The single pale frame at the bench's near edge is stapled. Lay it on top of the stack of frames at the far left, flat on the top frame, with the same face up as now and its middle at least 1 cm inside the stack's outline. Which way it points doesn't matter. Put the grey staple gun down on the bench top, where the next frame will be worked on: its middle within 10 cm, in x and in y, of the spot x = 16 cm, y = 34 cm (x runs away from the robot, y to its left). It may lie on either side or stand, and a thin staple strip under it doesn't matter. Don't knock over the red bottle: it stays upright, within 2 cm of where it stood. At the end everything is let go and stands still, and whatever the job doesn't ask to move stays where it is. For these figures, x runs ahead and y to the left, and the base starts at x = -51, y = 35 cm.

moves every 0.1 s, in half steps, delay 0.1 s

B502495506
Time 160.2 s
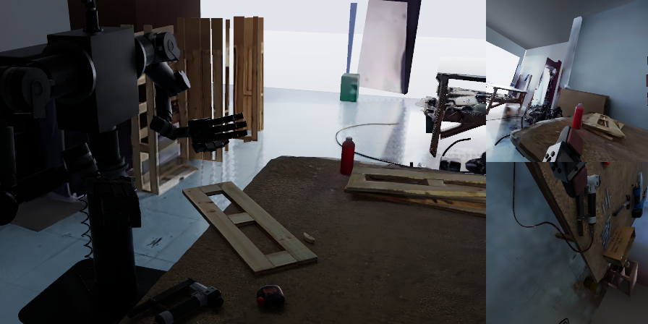C520 R410677609589537474471503404117e306671636 L484675832575561475442579519122e399643922 E500545

B503490510
B504486513
B506482515
B507480517
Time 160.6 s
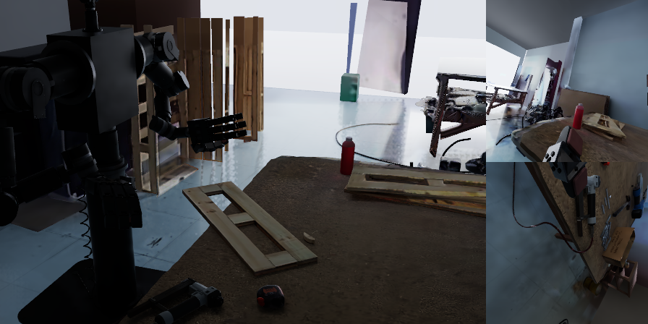C520 R411677608590537475472503404117e307671634 L483675832575561476442579519122e397643921 E500545

B508479518
B508479519
B508479519
B508479519
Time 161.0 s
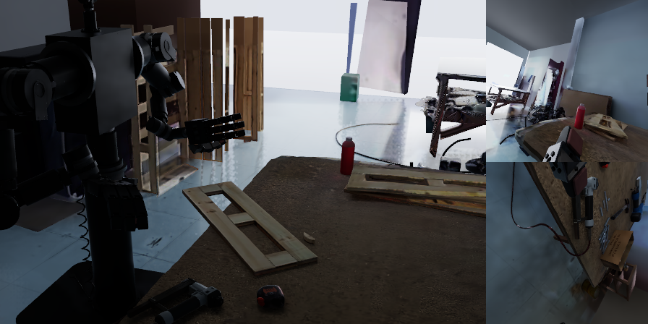C520 R415677605590537478475503403117e310671628 L480675831576561478441579517122e392643918 E500545

B508479519
B508479519
B508479519
B508479519
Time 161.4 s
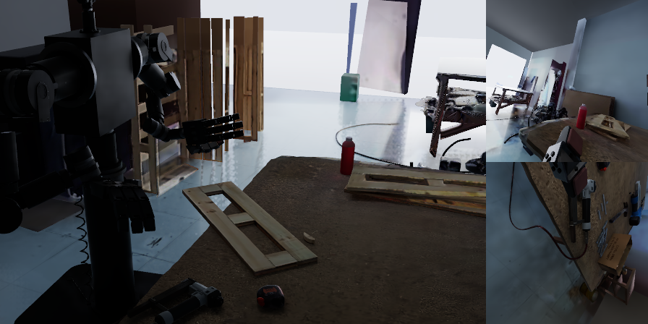C520 R419677602591537481478503402117e314671622 L478675830577561480441579515122e387643914 E500545

B508479519
B507479519
B507479519
B507479519
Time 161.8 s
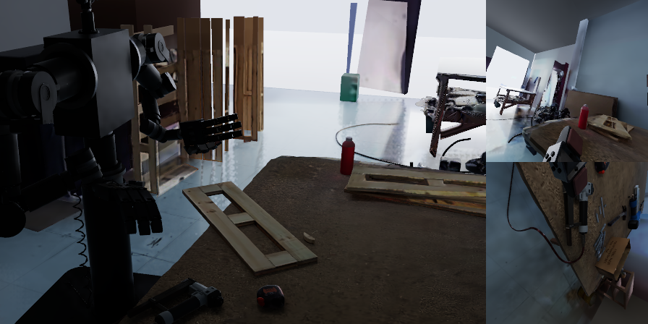C520 R423677599592537483481503402117e318671616 L475675829577561483440579513122e382643910 E500545

B508479519
B508479519
B508479519
B508479519
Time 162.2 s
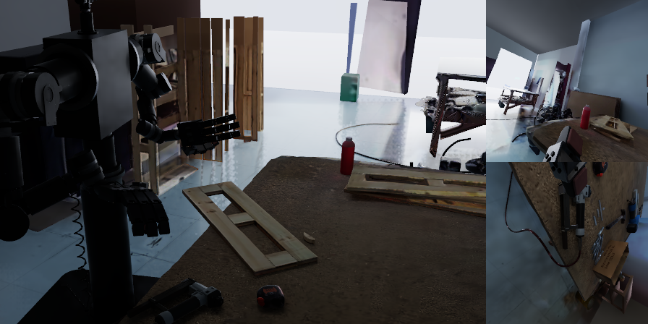C520 R428677596592537486484503401117e322671610 L473675827578561485440579512122e377643906 E500545

B508479519
B508479519
B508479519
B507479519
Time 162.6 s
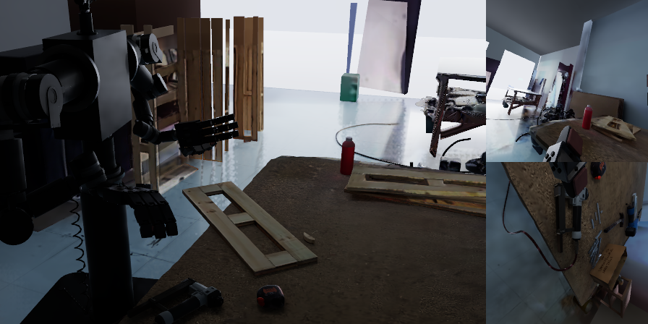C520 R433677593592537489487503401117e326671604 L470675826578561487440579510122e372643902 E500545

B507478520
B507478519
B507478519
B508479519
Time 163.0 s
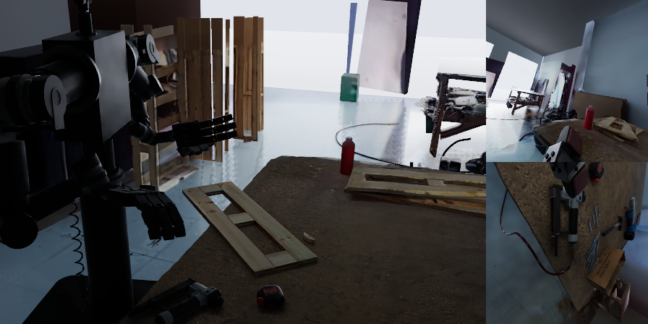C520 R437677591593537492490503401117e330671598 L467675825579561490439579508122e367643897 E500545

B508479519
B508479519
B508479520
B507479519
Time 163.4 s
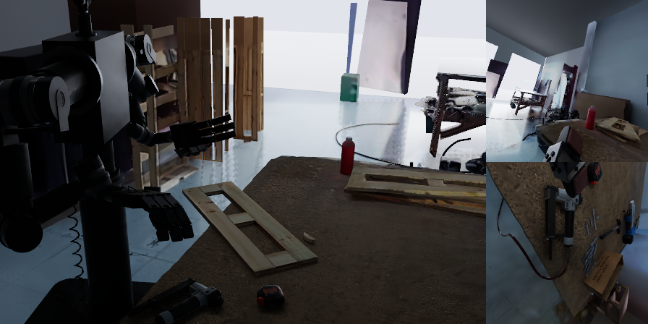C520 R442677589593537495493503400117e335671592 L465675823579561492439579506122e362643893 E500545

B507479519
B507478519
B506483515
B505488511
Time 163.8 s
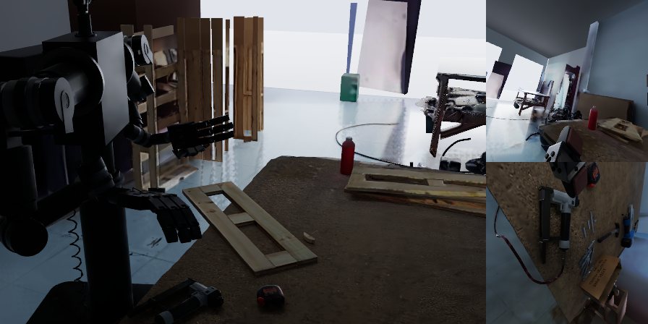C520 R446677586593537497496503400117e339671587 L463675822579561495439579504122e358643888 E500545

B503492507
B502495504
hold
hold
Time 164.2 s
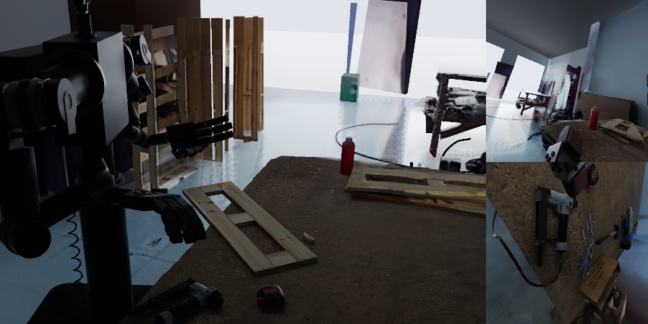C520 R449677586593537499498503400117e341671585 L462675821579561496439579503122e356643886 E500545

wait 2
L500508494496500502500e500506494
L501528474482500509500e497524474
L501554446465498518500e493548448
L500574418449498523500e490564424
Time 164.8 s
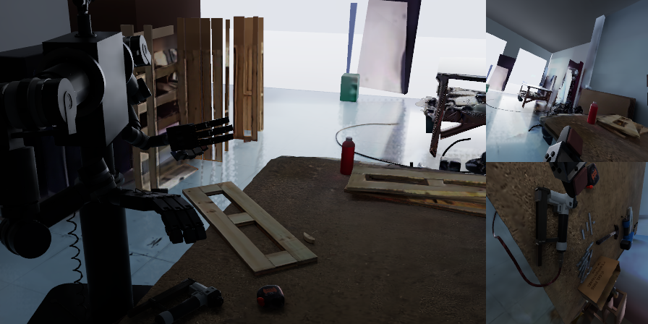C520 R449677586593537499498503400117e342671585 L462680817576564489435576495122e355647881 E500545

L494584392437498527500e483572401
L485586371432496532500e476570383
L478580353426496534500e469562369
L472568341422496534500e467550362
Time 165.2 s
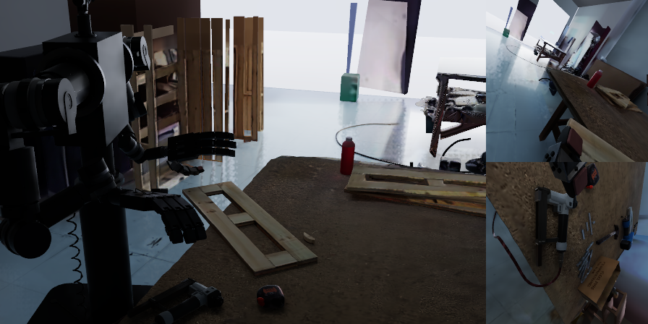C520 R449677586593537499498503400117e342671585 L460698792561567458421549463122e351661859 E500545

L468552343426494532500e465536362
L468536351433492530500e467522370
L471522371443492525500e472512387
L477510403457494518500e480502415
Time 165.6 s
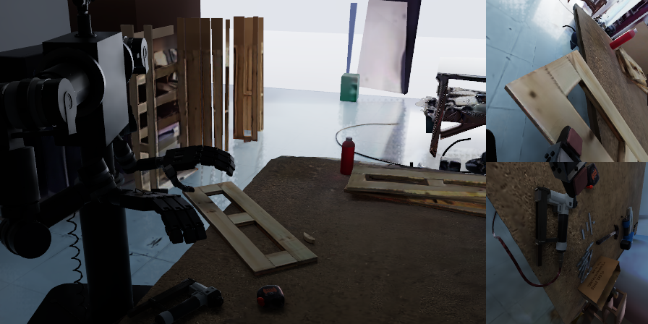C520 R449677586593537499498503400117e342671585 L453708759550548428417503444122e345668833 E500545

L485502443475496511500e487500451
L495500478490498505500e495500480
L500500496
hold
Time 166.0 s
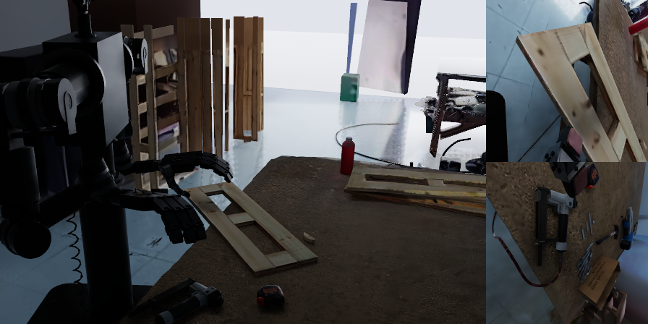C520 R449677586593537499498503400117e342671585 L451709748549539422419488443122e342668822 E500545

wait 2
R504500504500498500500e500500500
R519500515498490502500e500500502
R534502532498482504500e502500502
R547504548498476504500e504500504
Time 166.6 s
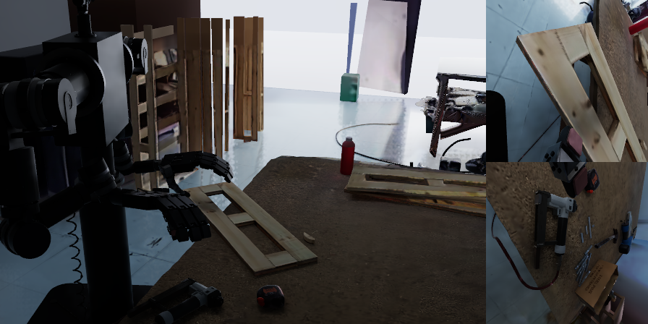C520 R452678588593538504503502400117e342671585 L451709749549539422419488443122e342668822 E500545

R555502561498470504500e504500506
R558502573498464506500e502500506
R558500583498460504500e502500504
R553498591500458502500e502500506
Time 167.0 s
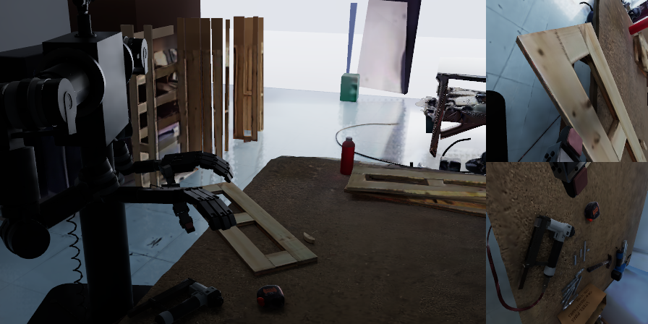C520 R464678603587541526528501404117e342671586 L451709749549539422419488443122e342668822 E500545

R545496594500458502500e504500506
R537490594500460500500e504500506
R529486589502464498500e504500506
R520486579502468496500e504500506
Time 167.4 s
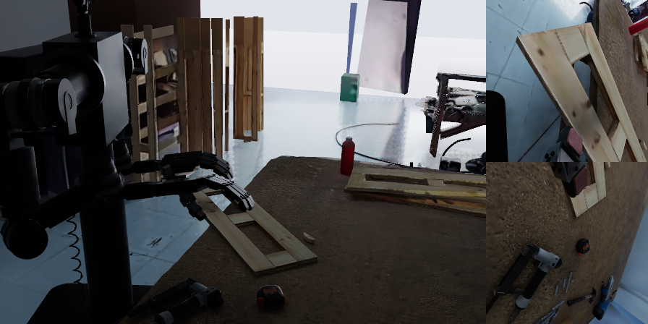C520 R473677624575542552557501418117e343671587 L451709749549539422419488443122e342668822 E500545

R513486565502472496500e502500504
R508488548502480498500e502500502
R503492528500488498500e502500502
R501496510e500500500
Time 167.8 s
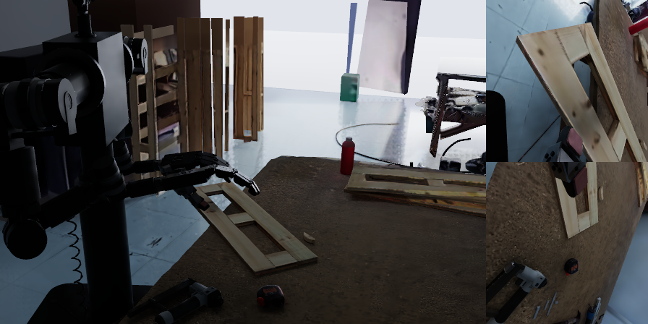C520 R476674637565539565571500430117e343671587 L451709749549539422419488443122e342668822 E500545

hold
hold
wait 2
R504506506e502500502
R511520517498492502500e510502501
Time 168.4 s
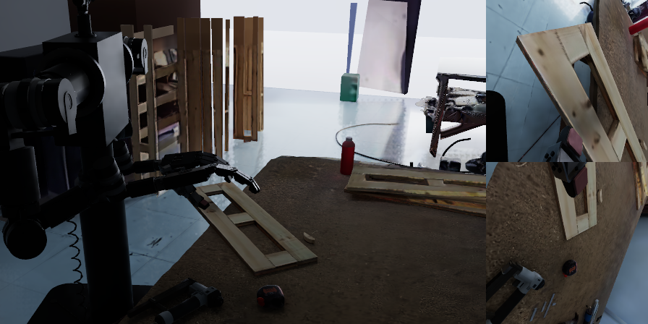C520 R476674637564539566572500430117e344671587 L451709749549539422419488443122e342668822 E500545

R522540533494482506500e520502499
R530560542492476508500e532504496
R533570550494472508500e540504496
R533578554496468508500e546504496
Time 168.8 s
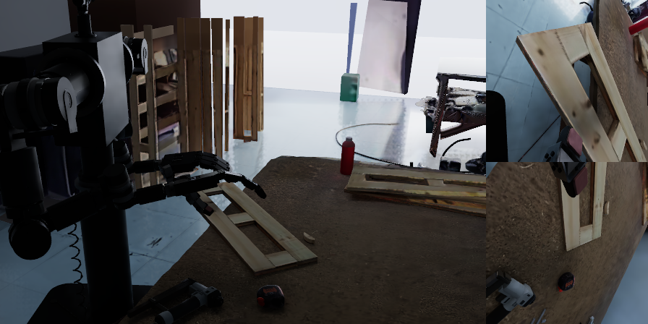C520 R480685646551545573581501442117e349672587 L451709748549539422419488443122e342668822 E500545

R531580552499466510500e550504495
R529576549499466510500e554502495
R524564543504466508500e556500495
R520550537508466506500e552498497
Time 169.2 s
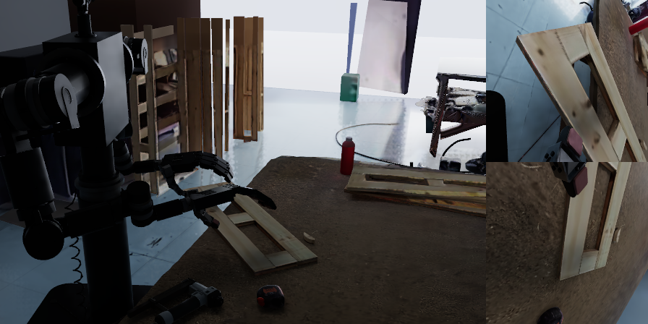C520 R486701658527548583594507466117e359672586 L451709748549539422419488443122e342668822 E500545

R516538529510470505500e552498495
R513524521510476503500e548496496
R511512513512480501500e542496496
R511504509512482501500e536496496
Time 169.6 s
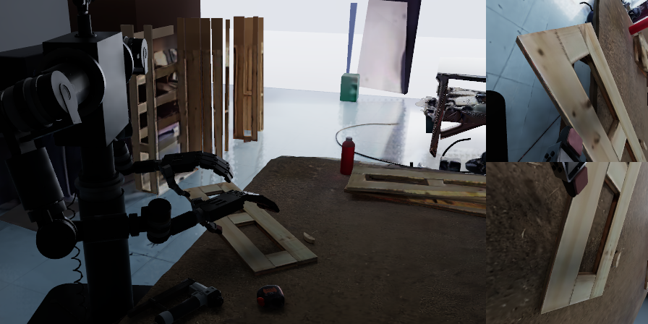C520 R489709664507542591599512487117e369672585 L451709749549539422419488443122e342668822 E500545

R508500504508488500500e528496497
R506498502504494498500e514498497
Re506498500
hold
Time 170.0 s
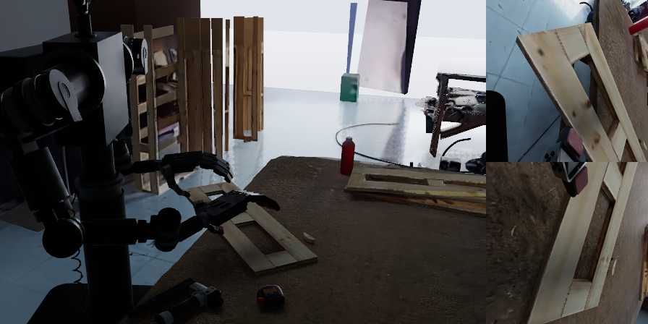C520 R490709665499537593599512496117e374671584 L451709749549539422419488443122e342668822 E500545

hold
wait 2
R500504496500500500493 L500506498500500500488
R500510494500500500493 L500512494500500500488
R498518492500502500494 L499518490500502500495
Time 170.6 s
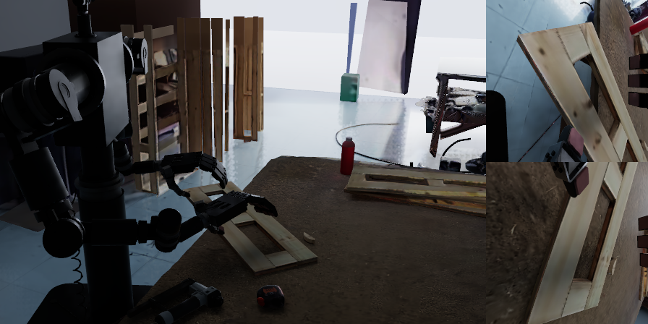C520 R490709665500537593599512496110e374671585 L451710748549539422419488443110e343668822 E500545

R497524488500502502493 L501522488500502500493
R498516492 L502516492
R500516494 L500516492
R500522492 L500524492e499500480
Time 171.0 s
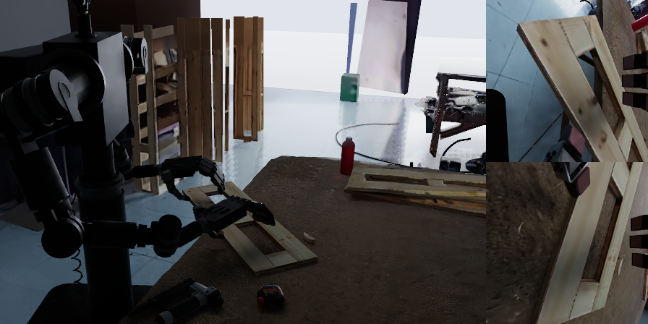C520 R490714663500537593599512495104e374671585 L451714746548539422418488444103e345669820 E500545

R498516494 L502516494e493498480
R500516498 L500518498
R500524500 L500524500
R502524500502500500493 L502524500500500498493
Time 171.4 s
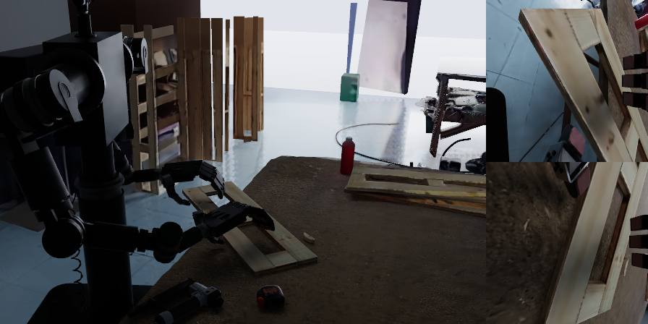C520 R489718662500537593599512495104e375671587 L451718745548539422418488444103e345669817 E500545

R502522500502500500493 L502522500500500498493
R502512502 L502512500e493498488
R504506504500500500488 L506506502500500500489e489496489
R508506504500500500489 L506508504500500502490
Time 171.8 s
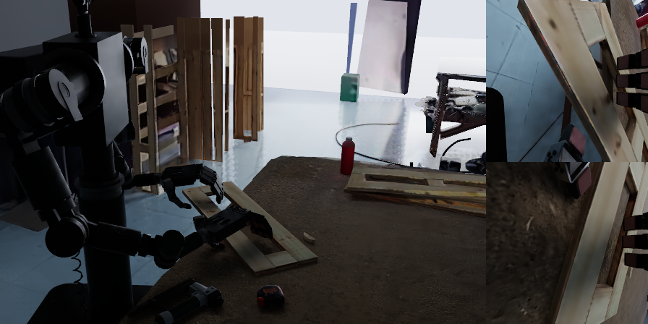C520 R490722662500536593599512495090e377671589 L451722745549538422418489444091e346670816 E500545

R508504504500500500493 L508504504500500502492
R510502503500500500491 L510502505500500500491
R506500504500500500495 L506502504500500500495
R504498502500500500494 L504500502502500500493
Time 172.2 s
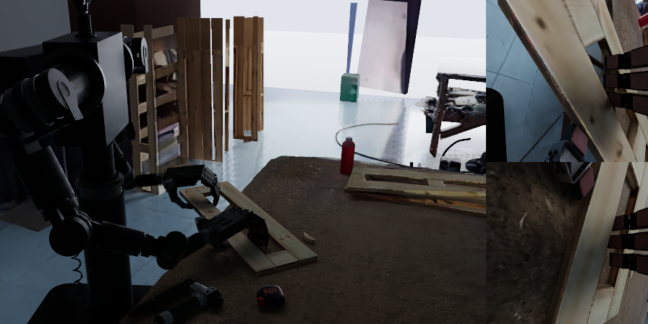C520 R492722663500536593599512495074e379671590 L453723746548539421418488444074e347670815 E500545

R502500500500500500494 L502500502502500500495
R500500500500500500494 L500498500500500500494
R500496500500500500492 L500494500500500500494e488496493
R500492500500500500494 L500492500500500500493e488494493
